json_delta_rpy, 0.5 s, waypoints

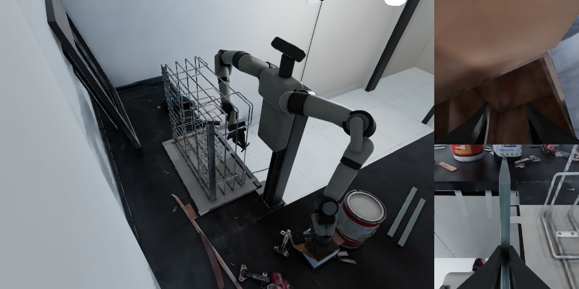R 173 6 125, 0 93 -37, 100 0 -1, 7. L 175 565 56, -12 6 -99, -48 -88 0, 35. Camera 730 748 1033, -34 -63 -70, -88 47 0

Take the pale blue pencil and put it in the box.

{"right": {"position": {"x": -0.1, "y": 0.0, "z": 0.0}, "grip": 0.00}, "left": {"position": {"x": 4.1, "y": -11.3, "z": 49.6}, "rotation": {"roll": -1.6, "pitch": -1.6, "yaw": -0.6}, "grip": 0.40}}
